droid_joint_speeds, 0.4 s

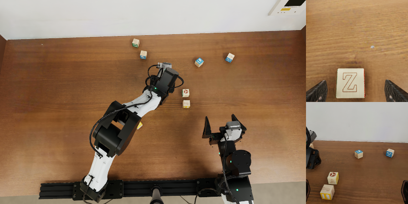R joints 4 0 0 -5 1 1, 244 -232 182, 99 5 -11, 5 -100 0, 100. L joints -37 131 85 -4 -19 -21, 483 -34 37, 68 -9 -72, -14 -99 0, 65. Camera 57 22 929, 33 -1 -94, -3 -100 0

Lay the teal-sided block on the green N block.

[0.00, 0.00, 0.00, 0.00, 0.00, 0.00, 0.00, 0.00, 0.00, -0.01, 0.00, 0.00, 0.00, 0.34]
